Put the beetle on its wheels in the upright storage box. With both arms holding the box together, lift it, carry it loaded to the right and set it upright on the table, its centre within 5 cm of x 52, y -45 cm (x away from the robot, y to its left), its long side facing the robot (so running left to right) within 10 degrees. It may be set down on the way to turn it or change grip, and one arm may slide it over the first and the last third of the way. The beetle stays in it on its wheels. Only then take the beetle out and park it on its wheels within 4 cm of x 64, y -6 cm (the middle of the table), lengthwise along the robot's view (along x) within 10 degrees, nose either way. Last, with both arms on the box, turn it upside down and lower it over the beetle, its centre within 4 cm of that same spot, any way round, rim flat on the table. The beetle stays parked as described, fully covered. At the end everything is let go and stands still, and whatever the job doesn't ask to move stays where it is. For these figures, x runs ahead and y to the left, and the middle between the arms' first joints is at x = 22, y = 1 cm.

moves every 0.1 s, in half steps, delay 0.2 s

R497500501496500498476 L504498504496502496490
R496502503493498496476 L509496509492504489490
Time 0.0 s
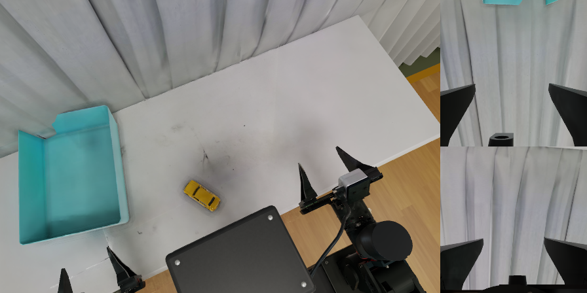C572 R549642295459505591409507459085 L434645245457507590410499457085

R491500504483496489487 L519492521480510477495
R486500506476494486500 L526490529471514465500
R478504509467492481500 L537494543461516453500
R476512512462490478500 L544500551454518445500
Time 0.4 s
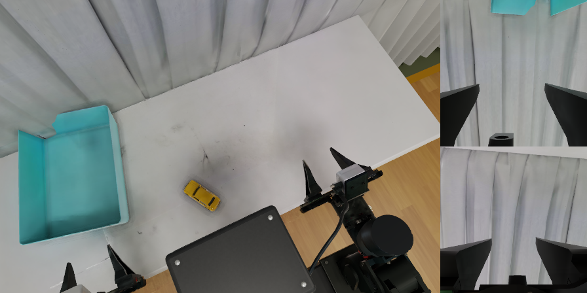C572 R548642296459517590410508457061 L437643248463523590408506461076

R474516516460490478500 L547508557448516443500
R471518517460490478500 L548516560446514444500
R470522521460490478500 L551528564443508444500
R469526522460488478500 L550534565442504446500
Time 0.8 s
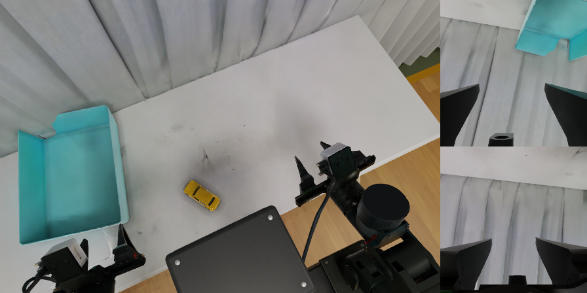C572 R543645299459545579414509450061 L445643260487560579410527465076

R469534522460488478500 L553546564440502450500
R468538524459488479500 L556556562437500452500
R468544524457488478500 L562568556435496456500
R466548523459488479500 L563578549431492459500
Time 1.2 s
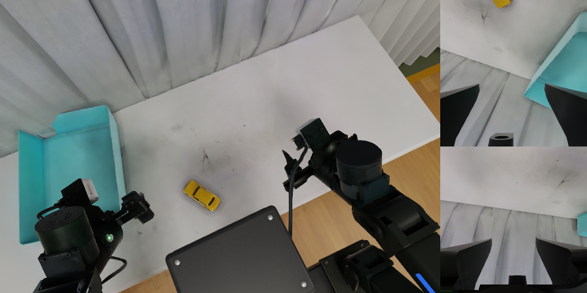C572 R538650305463570561418507443061 L454650274512586550420538453076

R466558519457488478500 L565590539429490464500
R468560520458488481500 L567598531427488468500
R470568514458490481500 L571604515426486474500
R471572512458490481500 L569608505427484477500
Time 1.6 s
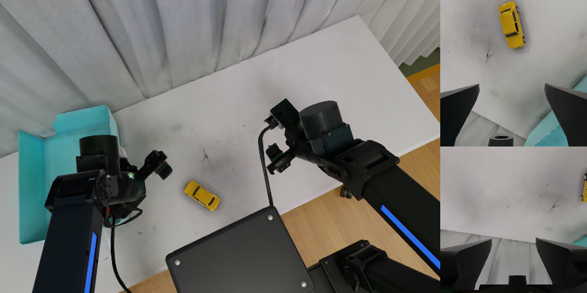C572 R532661310471589536423501436061 L465667285532594511432531434076

R477568506462490483500 L562600493433486482500
R480562504464492487500 L555590485439488487500
R486544497475494492500 L539560484454492493500
R491530496483496494500 L527538482467494495500
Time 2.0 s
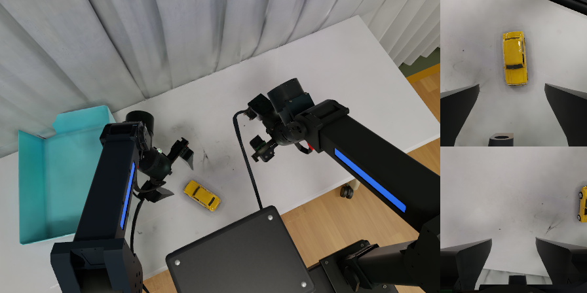C572 R527673313480597513426494434061 L477686288543588478440509420076

R494514495490496497500 L513516484479496496500
R496508496494498499500 L504508487487498498500
R498504495 L502504487492498498500
R498504495 L504504488494500499500
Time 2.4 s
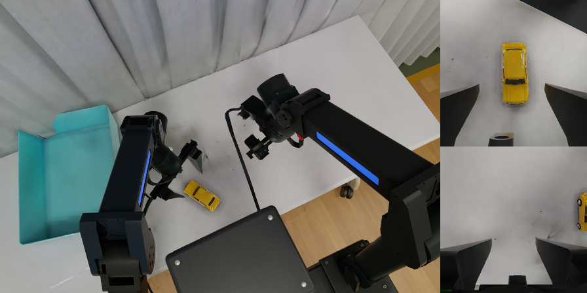C572 R526676313483598506426491433061 L480690287545584469442501419076

R498506495 L501506489494500499500
R498506495 L501504489494500499500
R497504496 L503504490494500499500
L502504492
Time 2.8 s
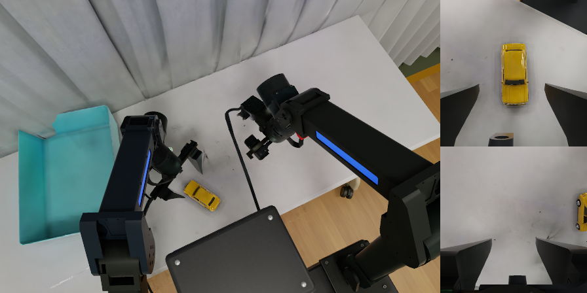C572 R526677313483598505426491433061 L480690286545583468442500418076

L500502496
hold
hold
hold
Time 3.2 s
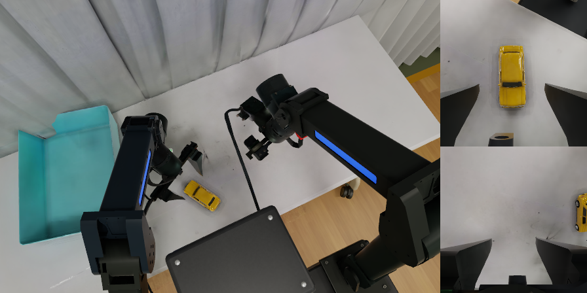C572 R526677313483598505427490433061 L480690285545583467442499418076

hold
L503508499
L505514498
L511530496
L514542494
L520552492502498501500
L521556493
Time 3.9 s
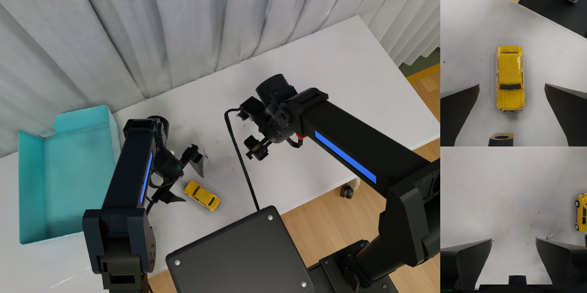C572 R526677313483598505427490433061 L482695284546582466442498418076

L519550498
L514544498
L509528500
L506518501
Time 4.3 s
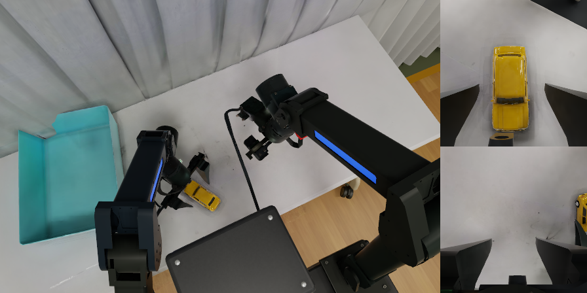C572 R526677313483598505427490433061 L485705282545582466443498418076

L504508502502500501460
L502504501500500500460
L501502503500500500460
L499502502502500501460
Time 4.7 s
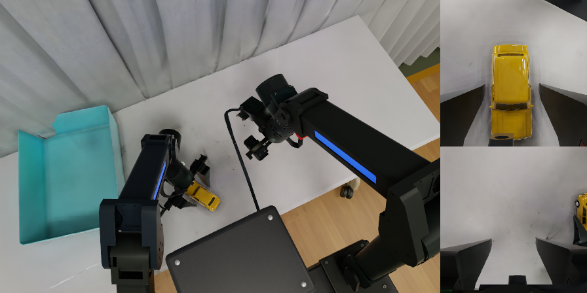C572 R526677313483598505427490433061 L486707282546582467443499418044

L499500502502500501460
L499502502502500501460
hold
hold
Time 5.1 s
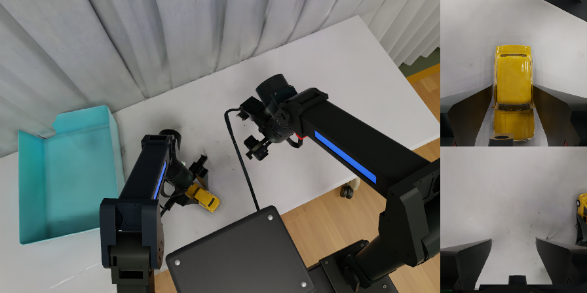C572 R526677313483598505427490433061 L486707281546582467443499418044

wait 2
L496492503
L496486503
L489460504500496500490
L481438506500492500490
L468408511498480499490
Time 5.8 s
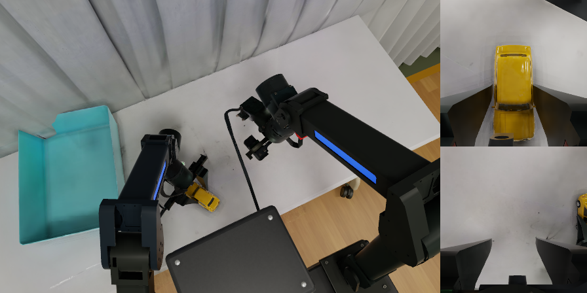C572 R526677313483598505427490433061 L486705282545583468443499418044

L458392512498470499490
L445394517496454498490
L436402521497442496490
L420424529498428495490
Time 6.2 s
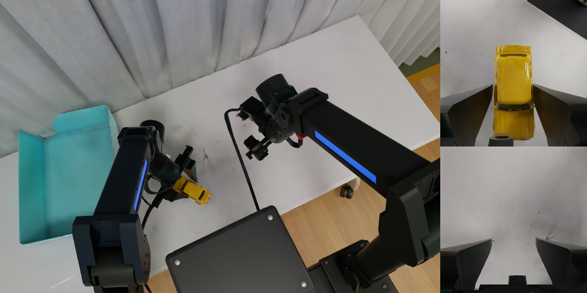C572 R526677313483598505427490433061 L477688285549584477459499409044

L411442531496420494490
L405462537498412495490
L402470540500410496490
L399476545502408496490
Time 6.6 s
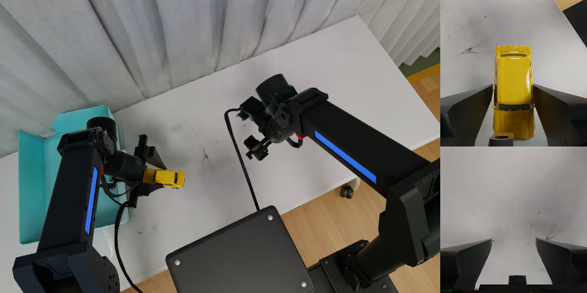C572 R526677313483598505427490433061 L459678291554584503508498400044

L398482547503408495490
L393490547503408495490
L392492546502408496490
L385498547503408499490
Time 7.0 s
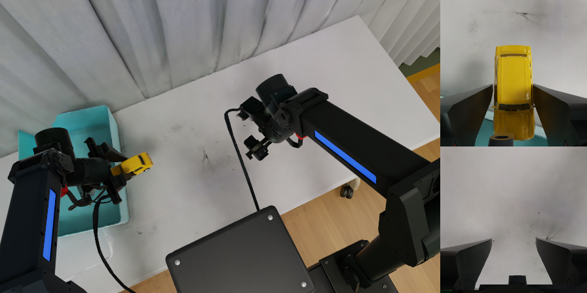C572 R526677313483598505427490433061 L439676298544584532562498422044

L382500548503408499490
L377510548503408499490
L374520546503408499490
L383522542503416499490
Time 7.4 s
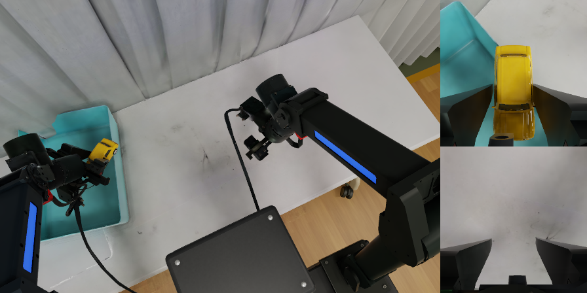C572 R526677313483598505427490433061 L417678306517585550595499469044

L393516540504424500490
L424508531504446500490
L449504521504464500490
L476496512504484500490
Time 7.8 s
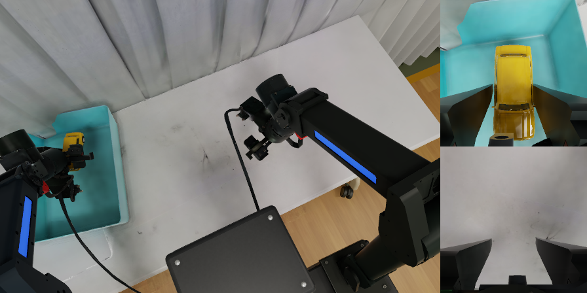C572 R526677313483598505427490433061 L398684312492585551599500516044

L488492510504494500490
L496492509
L496492507
L496494507
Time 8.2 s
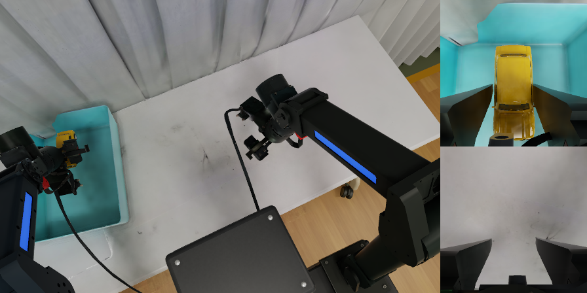C572 R526677313483598505427490433061 L395684313488585551597500523044

L496494507
L497494505
L500496504
L501498503
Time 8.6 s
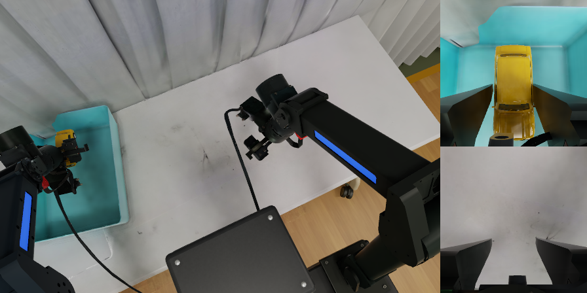C572 R526677313483598505427490433061 L395684313488585552597500523044

hold
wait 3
L500510500
L500520500
L501548498
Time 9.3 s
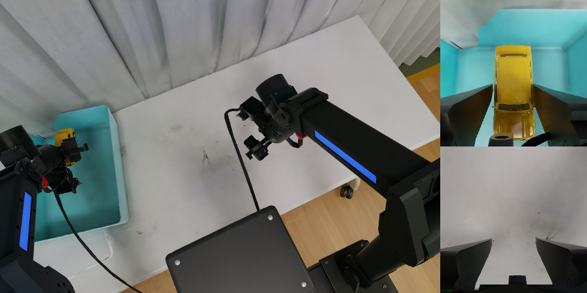C572 R526677313483598505427490433061 L395683314488584552597500523044

L502574496
L502588496
L501586498
L500566500
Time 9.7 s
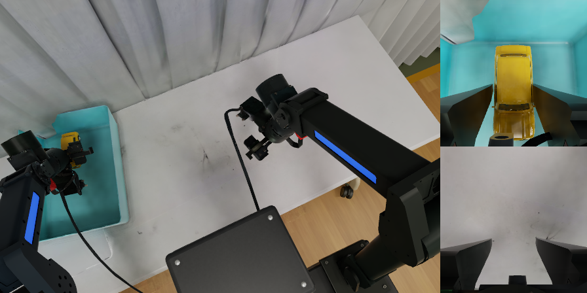C572 R526677313483598505427490433061 L395695313488585552597499523044

L500550500
L500530500
L501518498
L501510498
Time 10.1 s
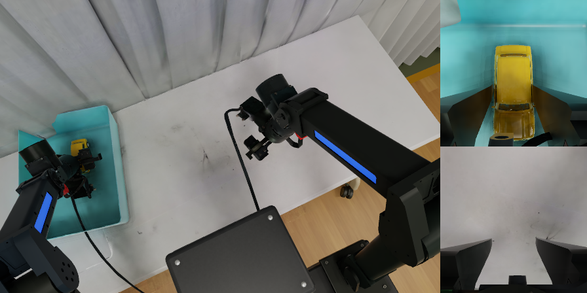C572 R526677313483598505427490433061 L395706314488584552597500523044

L503508495
L501508494498500499527
L501508494498500499527
L504508493498500499522
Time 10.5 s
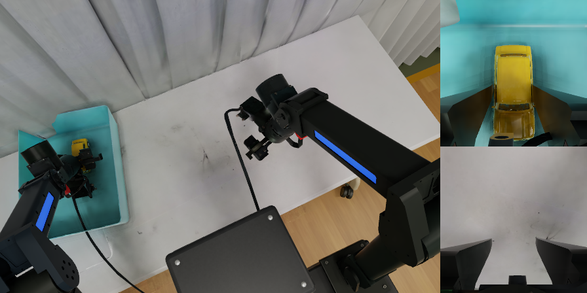C572 R526677313483598505427490433061 L395706314488584553597500523047

L504510493496500498505
L504508493
L503504495
hold
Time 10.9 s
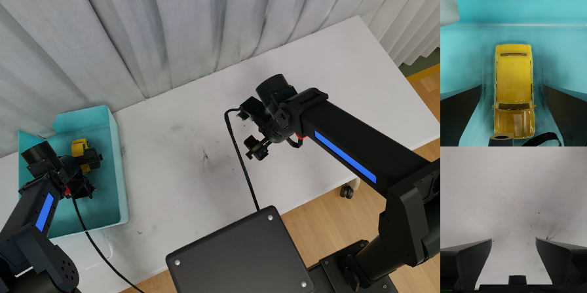C572 R526677313483598505427490433061 L395706314488584553597499523069

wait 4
L500490500
L500480500
L497450496
L494422495
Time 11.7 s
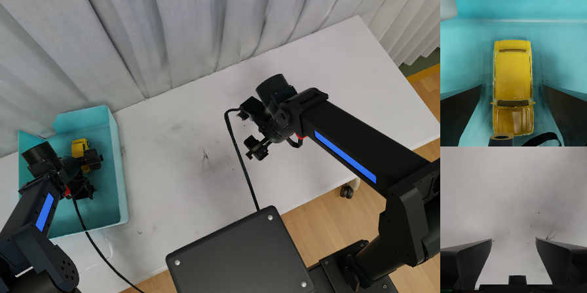C572 R526677313483598505427490433061 L396706313489585552597499523069

L488400480504500502491
L483390467502500501491
L475398443504500500494
L472412423
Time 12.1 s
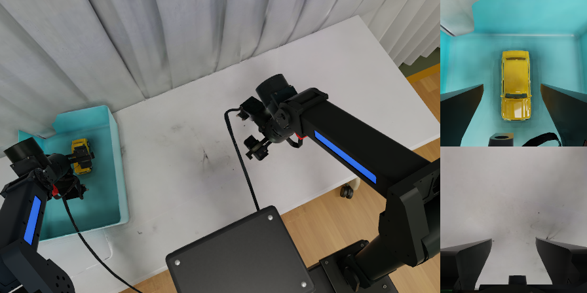C572 R526677313483598505427490433061 L393689310488584553597499524062

L463438405508502497500
L459456394513502497500
L455476388519502498500
L451484388524502501500
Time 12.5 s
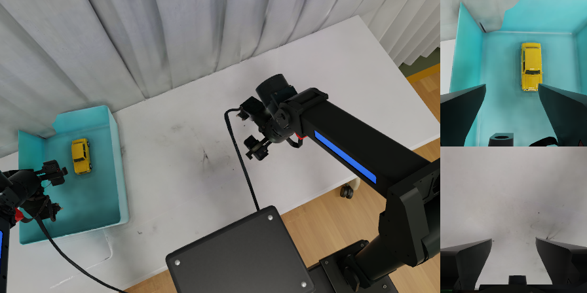C572 R526677313483598505427490433061 L386676291489582557597496525060

L455494403526504502500
L459500417528504503500
L475500447523504503500
L484496470516504504500
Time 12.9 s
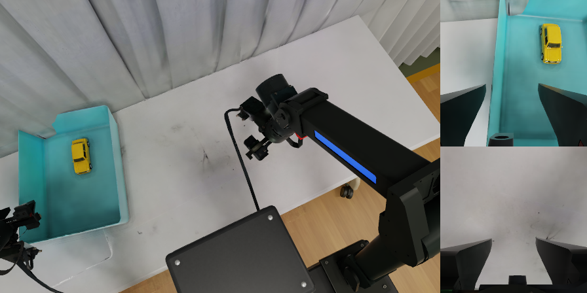C572 R526677313483598505427490433061 L377677270490573567596490526060

L493490492509504504500
L497492501505502503500
L500492504
L498492504
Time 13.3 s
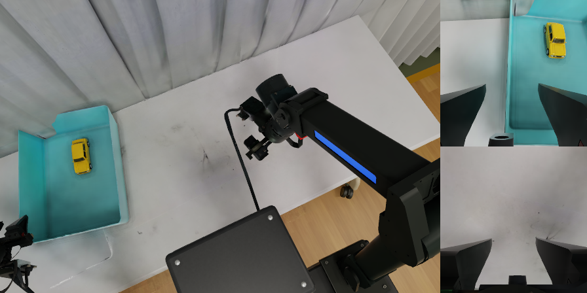C572 R526677313483598505427490433061 L375677265490569572596489524060

L498492504
L498492504
L498494504
L499494502
L499496502
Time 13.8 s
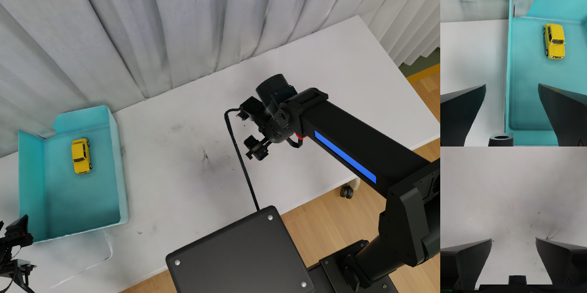C572 R526677313483598505427490433061 L375677266490568572596489524060

hold
hold
hold
L500506500500502500485
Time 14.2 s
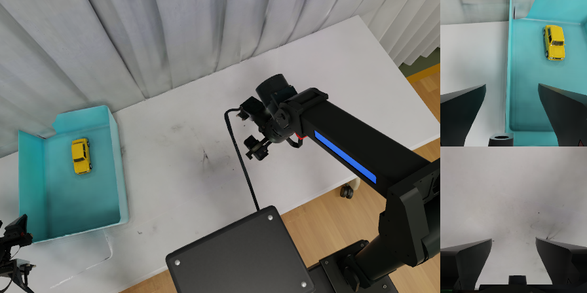C572 R526677313483598505427490433061 L375676266490568573597489524060

L500514500500502500485
L500530500500500500473
L500544500499500502479
L500552500500500500489
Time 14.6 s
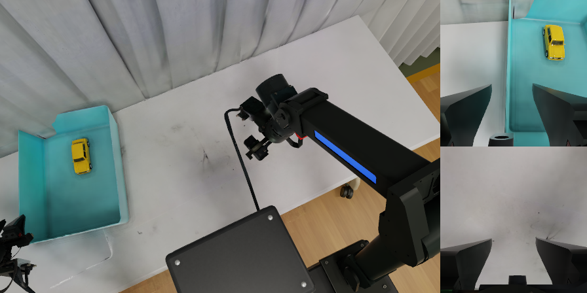C572 R526677313483598505427490433061 L375678266490568573597489523037

L498550499
L498534499
L498522499
L499510497499500502474
